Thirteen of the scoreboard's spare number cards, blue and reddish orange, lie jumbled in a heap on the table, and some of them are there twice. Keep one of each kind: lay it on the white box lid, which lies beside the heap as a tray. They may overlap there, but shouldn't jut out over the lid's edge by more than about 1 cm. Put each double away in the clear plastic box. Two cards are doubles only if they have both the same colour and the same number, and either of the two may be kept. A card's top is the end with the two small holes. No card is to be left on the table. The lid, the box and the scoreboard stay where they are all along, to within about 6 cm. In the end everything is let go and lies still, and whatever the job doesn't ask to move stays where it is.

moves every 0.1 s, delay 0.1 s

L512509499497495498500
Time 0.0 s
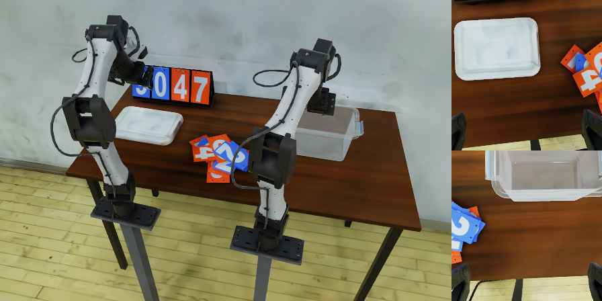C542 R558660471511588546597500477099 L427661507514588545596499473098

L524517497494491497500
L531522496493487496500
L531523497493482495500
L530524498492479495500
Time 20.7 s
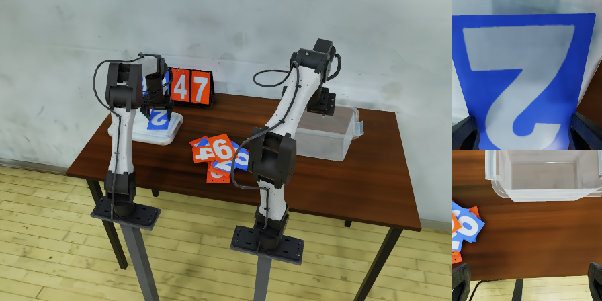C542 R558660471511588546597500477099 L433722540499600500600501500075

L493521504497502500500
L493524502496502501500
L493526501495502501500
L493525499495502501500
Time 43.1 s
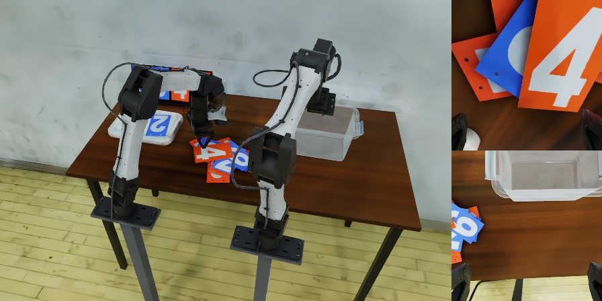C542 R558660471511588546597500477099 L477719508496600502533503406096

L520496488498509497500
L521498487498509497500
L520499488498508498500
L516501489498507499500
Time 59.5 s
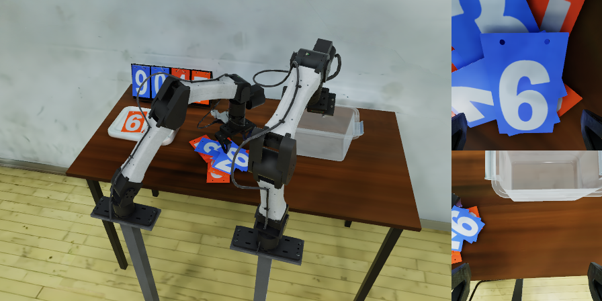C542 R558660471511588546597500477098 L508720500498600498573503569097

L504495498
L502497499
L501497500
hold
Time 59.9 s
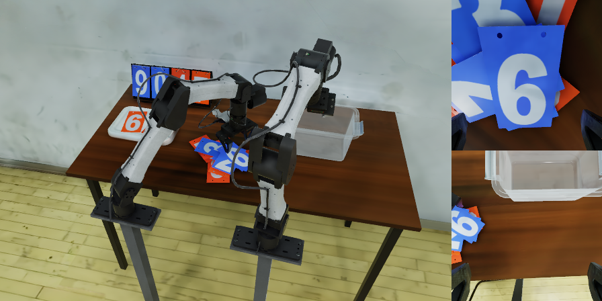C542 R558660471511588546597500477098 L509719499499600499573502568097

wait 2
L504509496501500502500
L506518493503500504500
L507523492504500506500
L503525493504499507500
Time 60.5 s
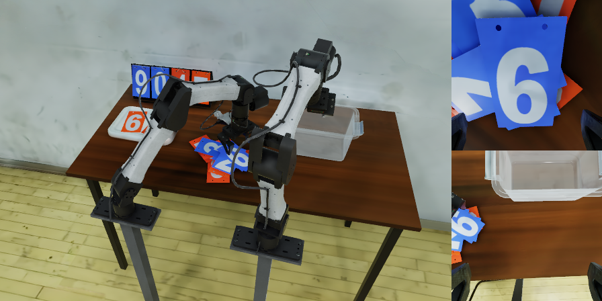C542 R558660471511588546597500477098 L511722496497600500574502567097

L499521497503499506500
L496519500502498504500
L494518501501499504500
L493519500501499504500
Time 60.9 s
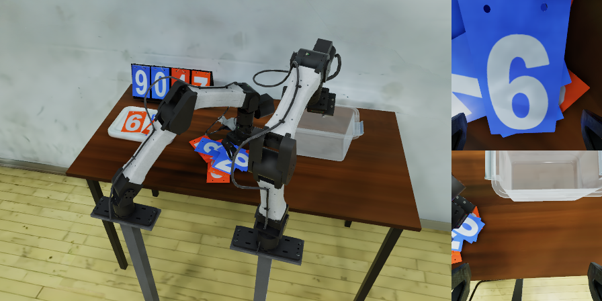C542 R558660471511588546597500477098 L513726496494600503574503568097

L493519500501499504500
L493519499500499504500
L493518499500500504500
L493517499500500503500
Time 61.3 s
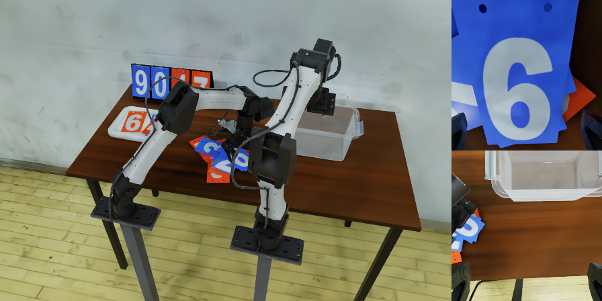C542 R558660471511588546597500477098 L513729496493600503573503568097

L493514499500500503500
L493511499500500503500
L494509499500500503500
L494509499
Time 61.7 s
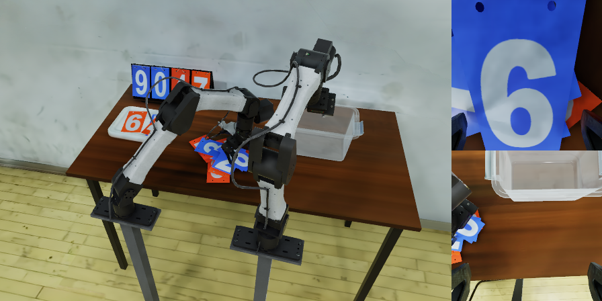C542 R558660471511588546597500477098 L512730496493600503573503568097

L494509499
L494509499
L496507499
L497505500
L499502500
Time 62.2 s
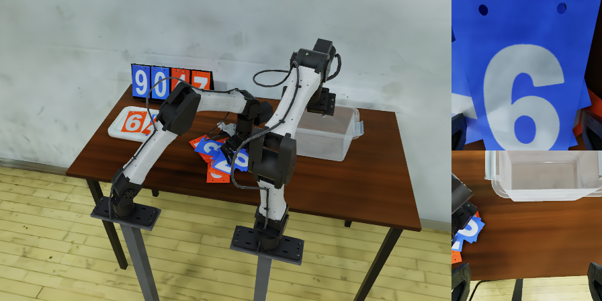C542 R558660471511588546597500477098 L511732495491600503573505568097

hold
hold
L499501500500500500495
L499501500500500500495
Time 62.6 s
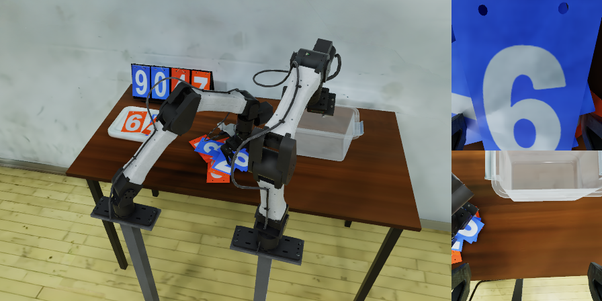C542 R558660471511588546597500477098 L511732495491600503573505568095

L499500500500500500494
L500500501500500500494
L500500501500500500494
L501500502501500499494
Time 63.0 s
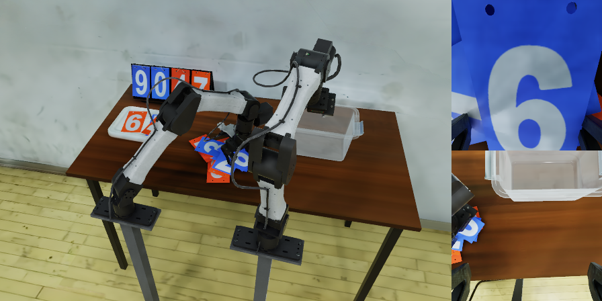C542 R558660471511588546597500477098 L511732495490599503573506568087

L501500502501500499494
L501500502501500500494
L500500502501500500494
L501500502501500499494
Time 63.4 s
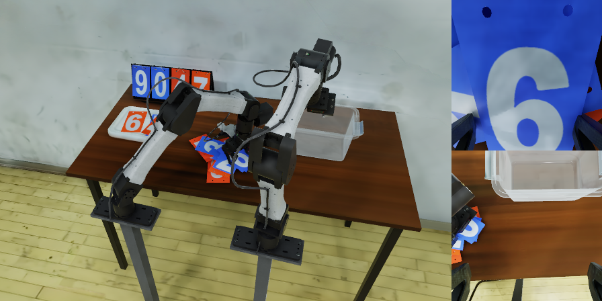C542 R558660471511588546597500477098 L511732495490599503573506568080

L500500502500500499494
L500500502500500500494
L500500502500500500494
L500500502500500499494
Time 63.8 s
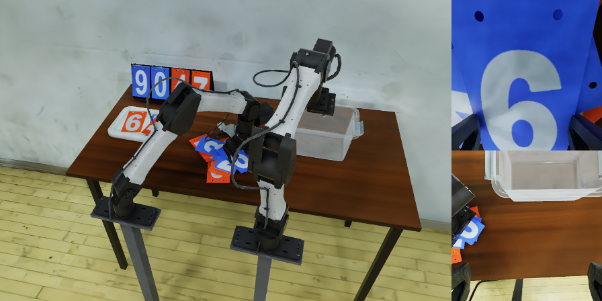C542 R558660471511588546597500477098 L511732495490599503573505568072

L500500502500500499494
L500500502500500499495
L500500502500500499495
L501494503501500498507
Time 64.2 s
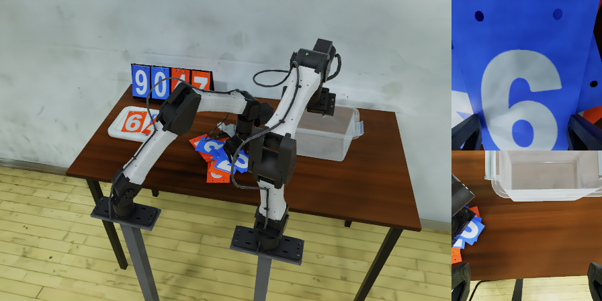C542 R558660471511588546597500477098 L511732495490599503573505568072

L503488504502500497500
L505473505504500493500
L507459507506500490500
L507460506506500490500
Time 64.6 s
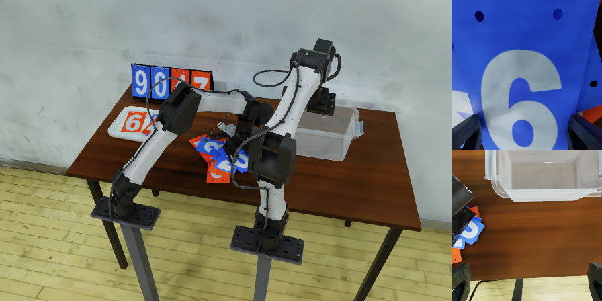C542 R558660471511588546597500477098 L511731495491600504573504568072

L505464505505500492500
L503472504504500494500
L502478503503500495500
L502479503502500496500
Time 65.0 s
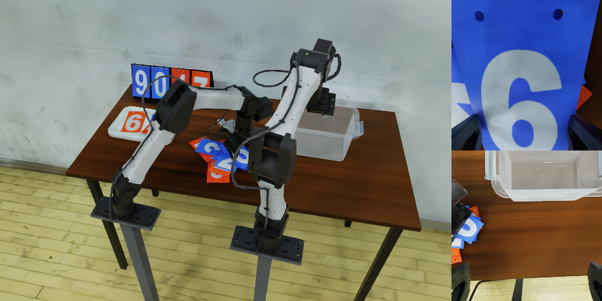C542 R558660471511588546597500477098 L512727496494600507574500568072

L503478503502500495500
L504479503502500495500
L503483503502500496500
L503491502
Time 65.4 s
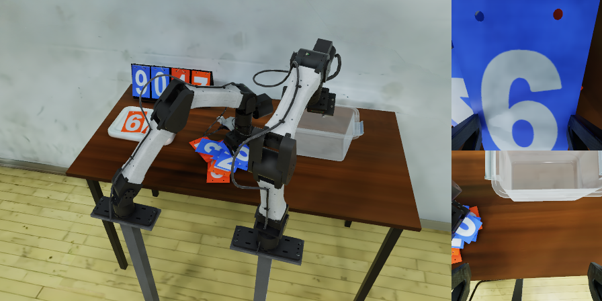C542 R558660471511588546597500477098 L513723496498600509573495568072

L502497501
hold
hold
hold
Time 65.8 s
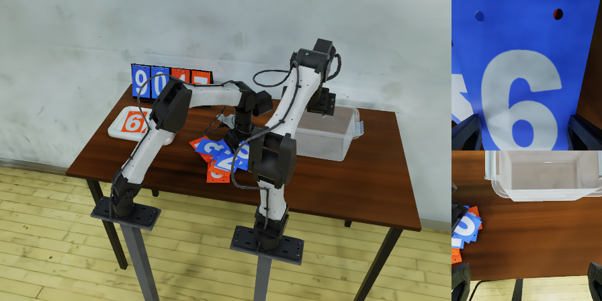C542 R558660471511588546597500477098 L513722497499600510573494568072

hold
L500502499
L500502499
L500502499
L500502500
L500502500
L500502499
L500502499
L500502499
L486502506499502501500
L472502512499505502500
L459502517498508503500
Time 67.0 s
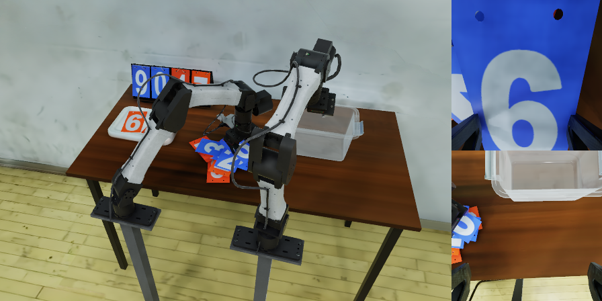C542 R558660471511588546597500477098 L510723497498600508574496567072

L468497515499507501500
L470493514500509500500
L467495513500511500500
L462496513499512500500
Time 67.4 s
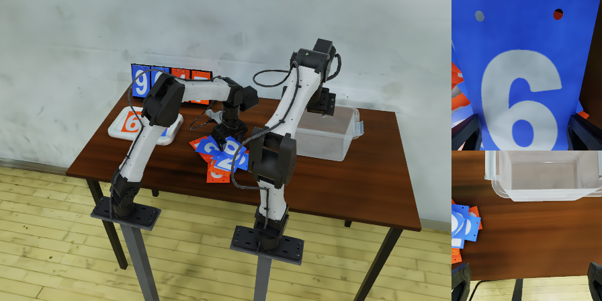C542 R558660471511588546597500477098 L499722503496600506578499563072

L469497512500510500500
L469497513500510501500
L466498513499511501500
L461498514499512501500
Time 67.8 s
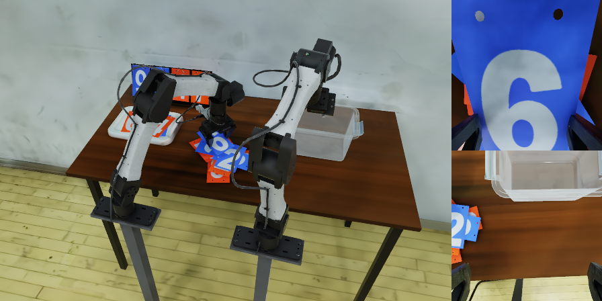C542 R558660471511588546597500477098 L489722508496600505582501557072

L468498512500509501500
L469497511500510500500
L467498512499511501500
L461498514499512501500
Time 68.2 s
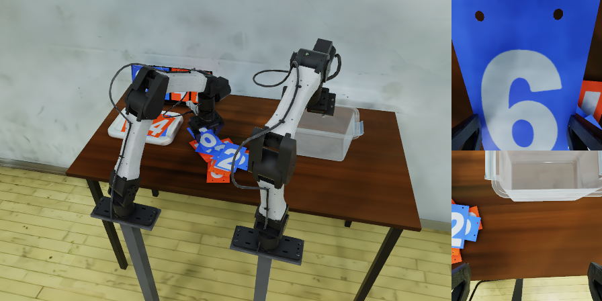C542 R558660471511588546597500477098 L478722513496600504586502551072

L468498511500510501500
L468498510499511501500
L466498511499512501500
L461499514499513501500
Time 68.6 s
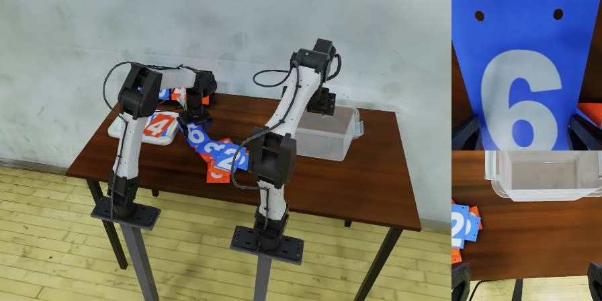C542 R558660471511588546597500477098 L467721518495600503590503544072

L468499509499510501500
L469498508499511501500
L466498509499511501500
L461498512499512501500
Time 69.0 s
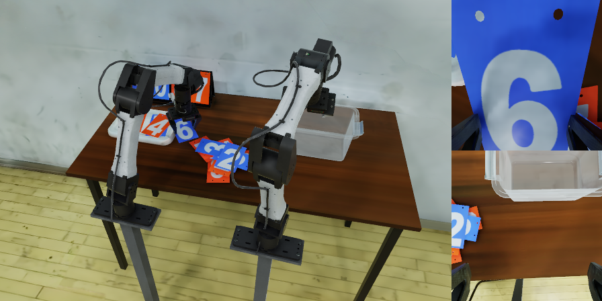C542 R558660471511588546597500477098 L457721523495600502593504537072

L468498510499510501500
L469497510499511501500
L468497513499512501500
L463497518499512501500
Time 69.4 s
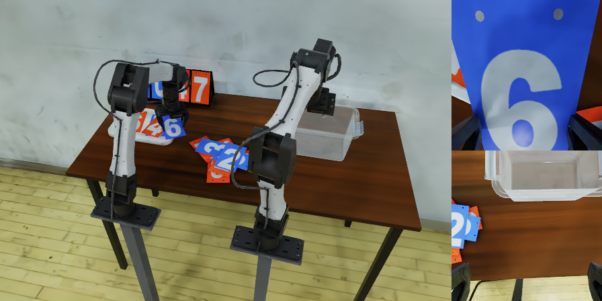C542 R558660471511588546597500477098 L445721527495600501595505529072

L471499515500510501500
L471504514498511502500
L468508514496512502500
L462508518496512502500
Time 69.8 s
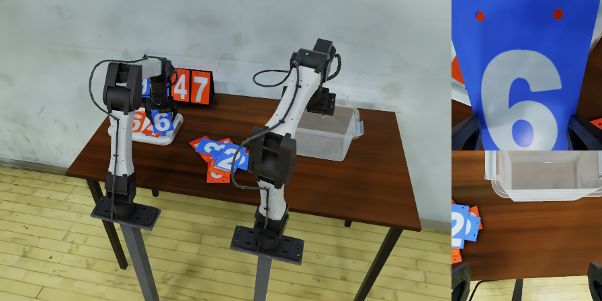C542 R558660471511588546597500477098 L435718533495600502597505522072

L468508513497510502500
L469508513497510502500
L467507514497511502500
L462507518497512503500
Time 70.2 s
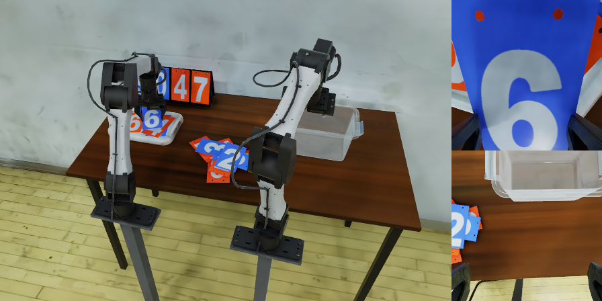C542 R558660471511588546597500477098 L424718538494600501599505514072

L468508513497510503500
L469510513497510503500
L470510512496510502500
L470511513496510502500
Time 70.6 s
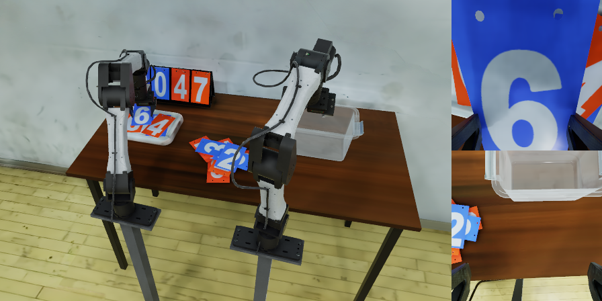C542 R558660471511588546597500477098 L414718543493600500600507507072

L470512511497509502500
L480511507497507502500
L488514504497506502500
L492518503497504502500
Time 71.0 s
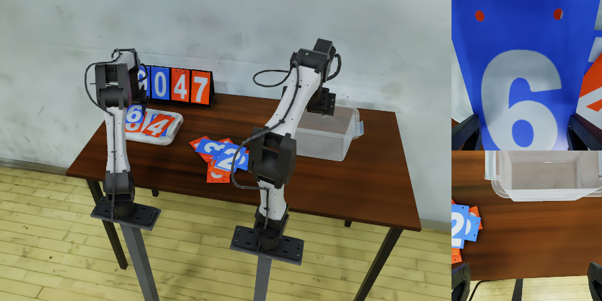C542 R558660471511588546597500477098 L407719546493600499600507501072

L492521501497503501500
L492521501498502501500
L492520501
L493522497496501501500
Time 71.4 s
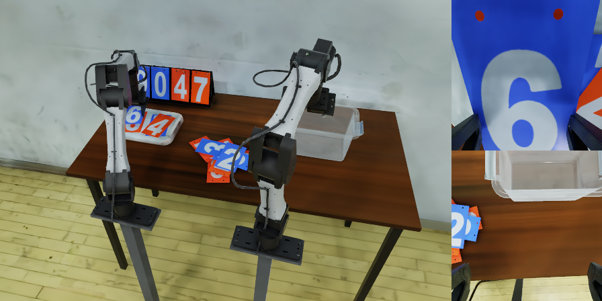C542 R558660471511588546597500477098 L406721547492600501600508499072

L494524495495501501500
L493525495495501501500
L494523495495501501500
L495520494495501501500
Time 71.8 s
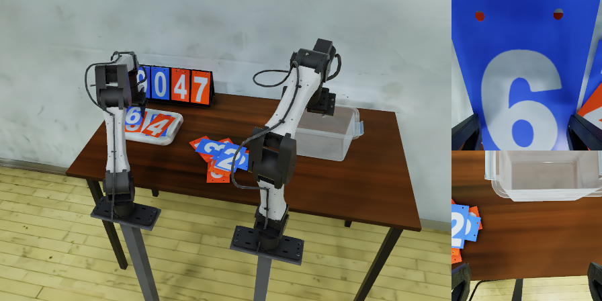C542 R558660471511588546597500477098 L405723547492600500600508498072

L496518494496501501500
L496517495496501501500
L496516494496501501500
L496515494496500501500
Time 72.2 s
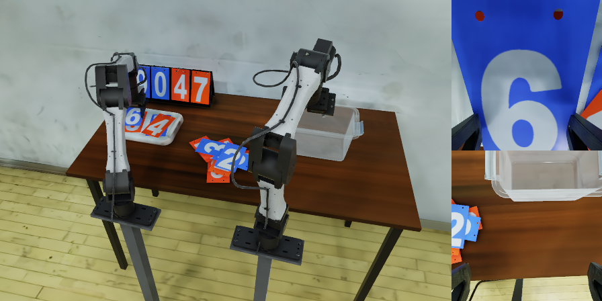C542 R558660471511588546597500477098 L405724547492600499600508497072

L496514495496500501500
L497510497
L499504499
hold
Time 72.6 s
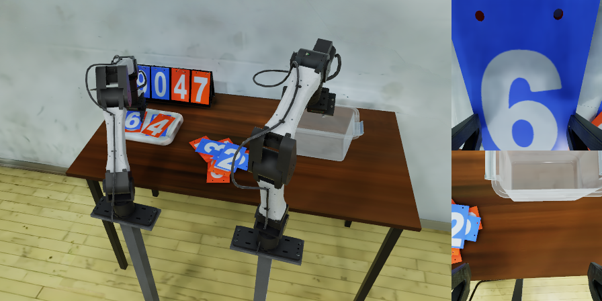C542 R558660471511588546597500477098 L404728546492600496600508497072

hold
hold
R490511505498501501500 L500499500501500500526
R481521510495501502500 L500499500501500500526
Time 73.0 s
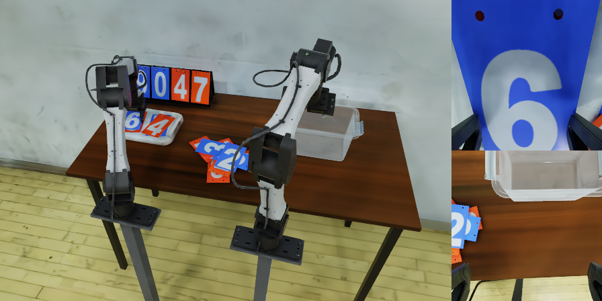C542 R558661471511588546597500477098 L404728546491600496600509497084

R475530512493502503500 L500499499500500500514
R483524508494504502500 L500497501
R484526508493506501500 L500497501
R481529511493506501500 L500497501
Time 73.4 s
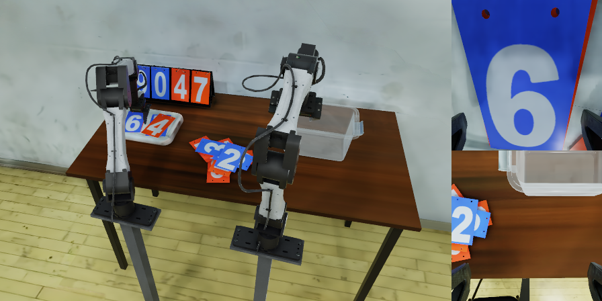C542 R549668475508591541598502479098 L404729546491600496600508497097

R477535513491506502500 L500497501
R484528509492506502500 L500497501
R484527509493506501500 L500497501
R481528511493506501500 L500497502
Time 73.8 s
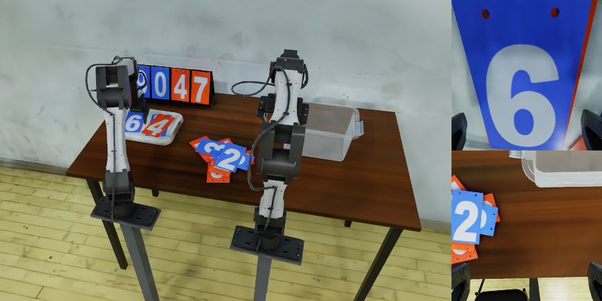C542 R542677479506594534597502477098 L404729546491600496600508497097

R476534512492505501500 L500497502
R483529509493505501500 L500497502
R483528508493506501500 L500491502
R480528510493505501500 L500484502
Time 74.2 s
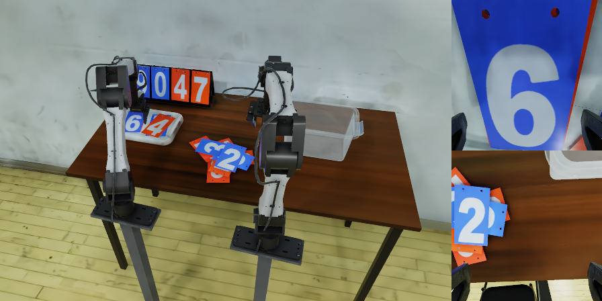C542 R534685482504596527597503474098 L404728546491600496600508497097

R475534512491505501500 L500479502
R482529508492504500500 L500483503
R482529508493505500500 L500483502
R480529510493505500500 L500481501
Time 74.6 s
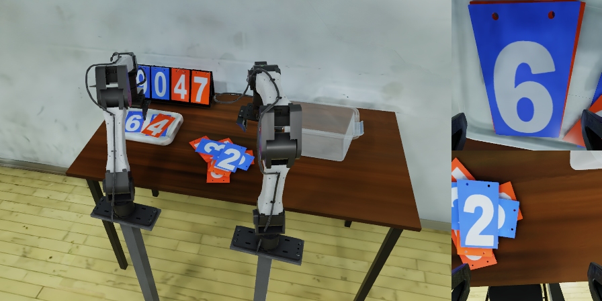C542 R527694486503598520596503472098 L404723546491600495600508497097

R475535511492504500500 L500478502
R481528508493504500500 L500482503
R481526509494504500500 L500489503
R478527511494504501500 L500495501
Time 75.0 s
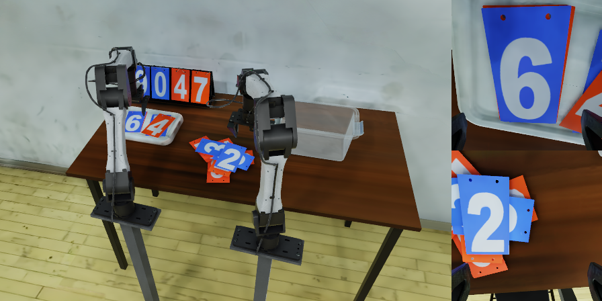C542 R520703489502599512595501470098 L404718547491600496600509497097

R474530514493504502500 L500496500
R478522513495503502500 L500497500
R479515514498503502500 L500497500
R480511514499503502500 L500497500
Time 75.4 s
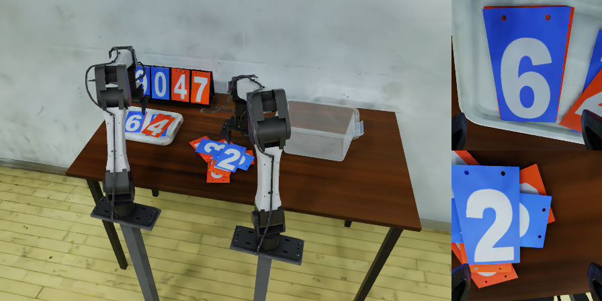C542 R514713491502600503595499468098 L404718547491600496600509497097

R481511514499502502500 L500497500
R484512512498502502500 L500497500
R486509510 L500498500
R487507509 L500498500
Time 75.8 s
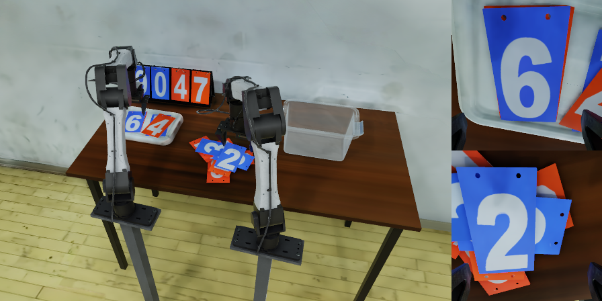C542 R510717493502600499594498466098 L404718546491600496600509497097

R488505509500501501500 L500498500
R488505509 L500498500
R489506508499501501500 L500498500
R489506507 L500498500
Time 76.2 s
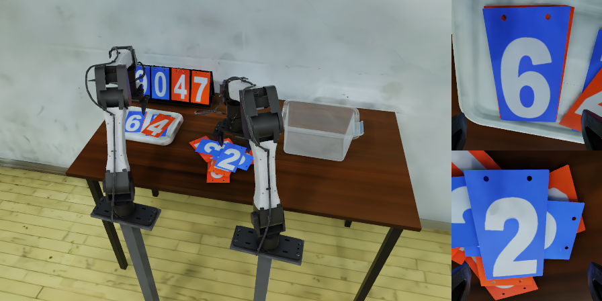C542 R507719495501600499594498466098 L404718546491600496600509497097

R491504507 L500498500
R493502505
R494501504 L500498500
R494500505
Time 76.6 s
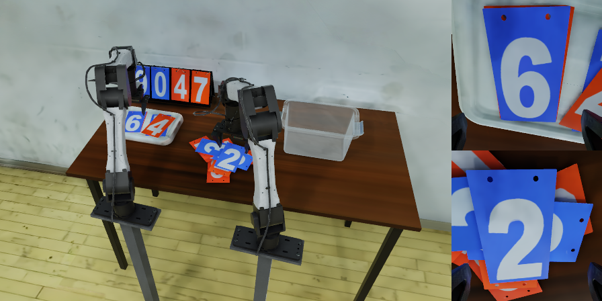C542 R507720495501600498594498465098 L404718547491600496600509497097

R494500504
R495500504
R496501503
R498501502
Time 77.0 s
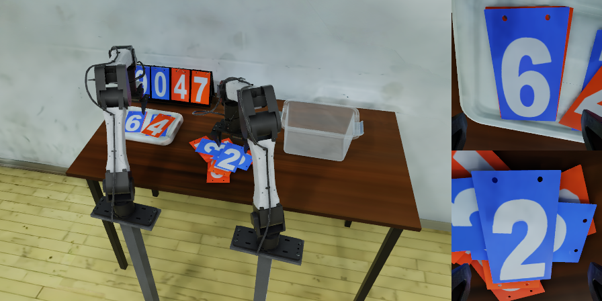C542 R506720496501600498594499465098 L404718547491600497600509497097

R499500502
hold
hold
hold
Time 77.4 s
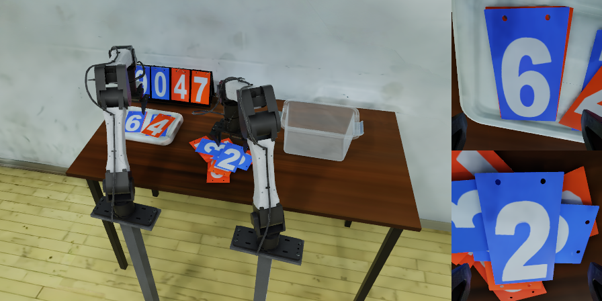C542 R505720496501600498594499465098 L404718547491600497600509497097

hold
R499510500500500503500
R498517501501500505500
R499523496499499505500
R502525488495499503500
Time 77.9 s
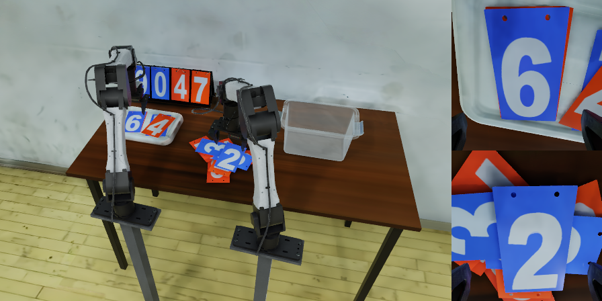C542 R503722500496600504594505465098 L404718547491600497600509497097

R503521489495499502500
R504518490496499501500
R505517490496499501500
R506517490496499500500
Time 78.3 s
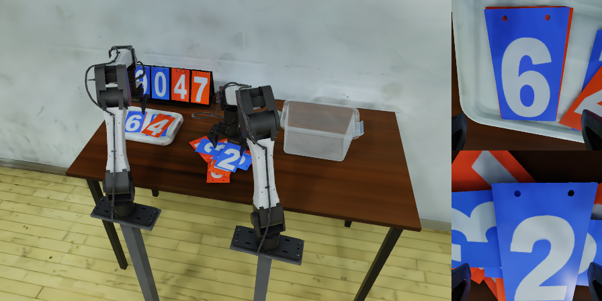C542 R502726499493600503594507466098 L404718547491600497600509497097

R507517490496499500500
R507517490496500499500
R507516490496500499500
R507513490496500499500
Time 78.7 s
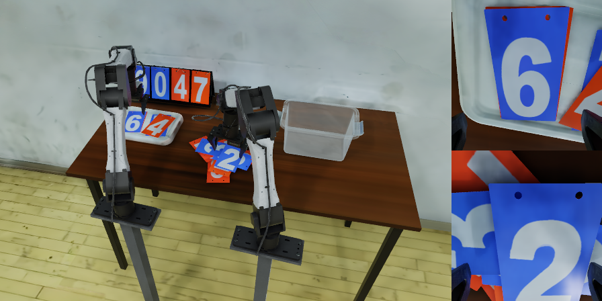C542 R501729499493600503594508466098 L404718547491600497600509497097

R507511489496500499500
R507509490497500499500
R507508490497500499500
R507508490497500499500
